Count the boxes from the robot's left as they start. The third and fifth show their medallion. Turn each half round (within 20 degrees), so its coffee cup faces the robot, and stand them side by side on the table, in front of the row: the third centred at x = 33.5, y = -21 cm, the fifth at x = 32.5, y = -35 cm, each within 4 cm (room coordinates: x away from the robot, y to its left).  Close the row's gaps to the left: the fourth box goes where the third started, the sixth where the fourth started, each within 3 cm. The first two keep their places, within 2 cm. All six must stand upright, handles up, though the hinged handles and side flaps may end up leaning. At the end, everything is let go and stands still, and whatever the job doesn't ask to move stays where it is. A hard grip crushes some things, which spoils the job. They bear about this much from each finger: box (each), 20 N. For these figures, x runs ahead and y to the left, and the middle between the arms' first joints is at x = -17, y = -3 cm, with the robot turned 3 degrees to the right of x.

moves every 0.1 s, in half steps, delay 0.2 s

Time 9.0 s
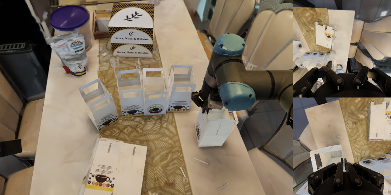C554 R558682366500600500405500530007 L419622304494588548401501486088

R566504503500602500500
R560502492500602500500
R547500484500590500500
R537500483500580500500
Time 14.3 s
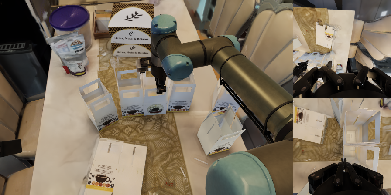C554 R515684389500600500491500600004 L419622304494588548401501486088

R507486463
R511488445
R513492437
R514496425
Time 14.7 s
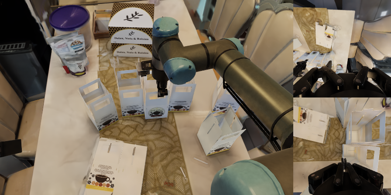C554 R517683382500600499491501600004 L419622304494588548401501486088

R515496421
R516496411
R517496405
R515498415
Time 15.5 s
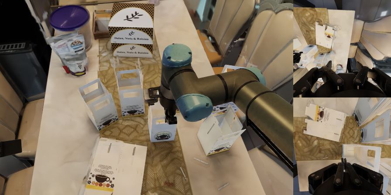C554 R522684354500600500491500600004 L419622304494588548401501486088

R501496496
hold
R500496502502500500491
R500498500502500500489
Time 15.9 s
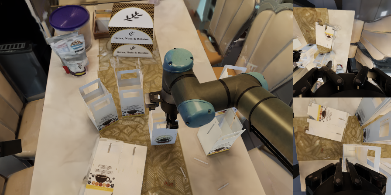C554 R522684352500600499491501600018 L419622304494588548401501486088

R500498500502500500490
hold
hold
hold
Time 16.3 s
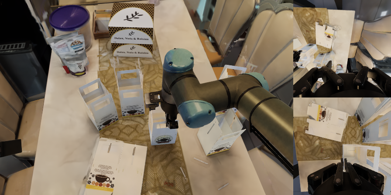C554 R522684352500600500491500600007 L419622304494588548401501486088

R500500500500512498500
R500500500500524500500
R492500499500550500500
R484500498500568500500
R468498500500592500500
R459498505498602500500
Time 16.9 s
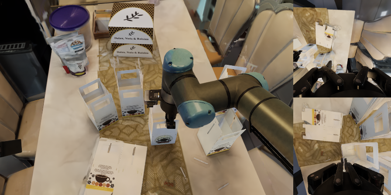C554 R521683352500600501518500598007 L419622304494588548401501486088

R456498512498608500500
R457498518498606500500
R466498528500608500500
R469498534500608500500
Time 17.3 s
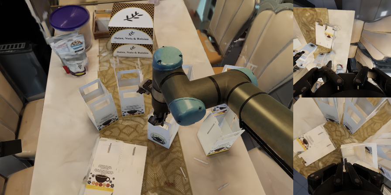C554 R514682354500600500575500566007 L419622304494588548401501486088

R494500542500600500500
R512500546500590500500
R549502543500590500500
R569502540500596500500
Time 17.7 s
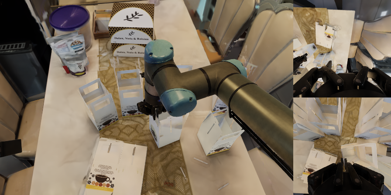C554 R512682361500600500600500506007 L419622304494588548401501486088

R580504523500604502500
R573500510500606500500
R562500492500608500500
R556500485500606500500
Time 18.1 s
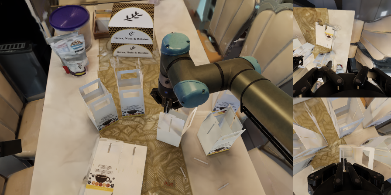C554 R524682366500600500583500445007 L419622304494588548401501486088

R545500478500594500500
R539500477500582500500
R524500483500556500500
R518500488500540500500
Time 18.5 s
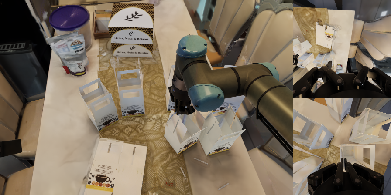C554 R533682362500600500536500407007 L419622304494588548401501486088

R507500495500518500500
R503500496500508500500
hold
hold
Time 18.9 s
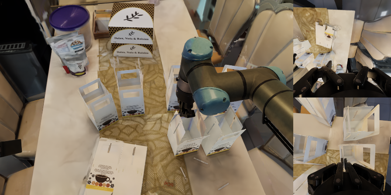C554 R535682361500600500519500402007 L419622304494588548401501486088

hold
R500500500500500500509
R500500500500500500509
R500490500500500500508
R500478500
R500448502500496500526
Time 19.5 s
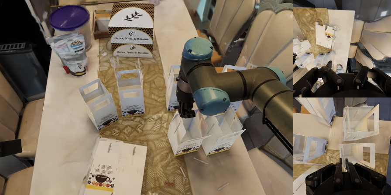C554 R535682361500600500519500402016 L419622304494588548401501486088

R499428504500494500526
R497426522500478500525
R495438540500466500512
R490466573500438500500
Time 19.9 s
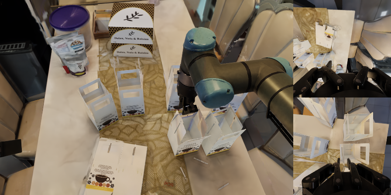C554 R535671362500600500524500403041 L419622304494588548401501486088

R489486593500422500500
R487502611500402500500
R487502613500394500500
R484504617498392500500
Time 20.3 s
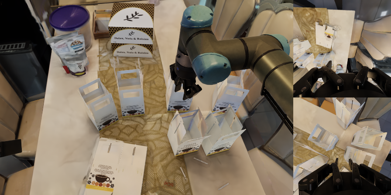C554 R533666378501600500565500424042 L419622304494588548401501486088

R484504615498396500500
R486512603498418500500
R488518587500436502500
R492518559500464502500
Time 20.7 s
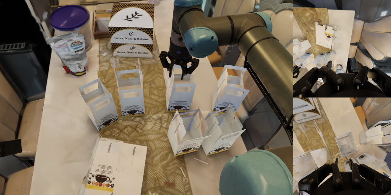C554 R530666398501600500598499481042 L419622304494588548401501486088

R495514540500478500500
R498508516498494500500
R501506508
hold
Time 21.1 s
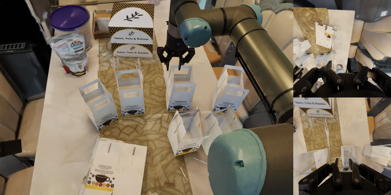C554 R529669407500600500600500498042 L419622304494588548401501486088

hold
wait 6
R499508496
R497518494
R493536489500498500500
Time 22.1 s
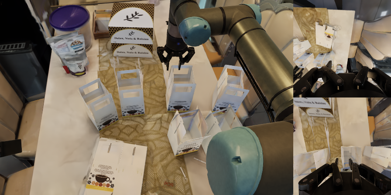C554 R529669407500600499600500498042 L419622304494588548401501486088

R491544489502496500500
R493552491502496500478
R494550497502498500478
R496538499500498500479
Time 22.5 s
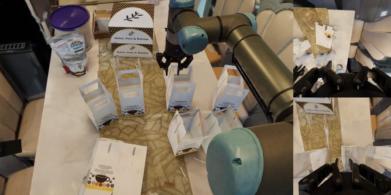C554 R528678405500600500600500499041 L419622304494588548401501486088

R496534499500498500495
R498518498500500500483
R498508500500500500483
R498500500500500500485
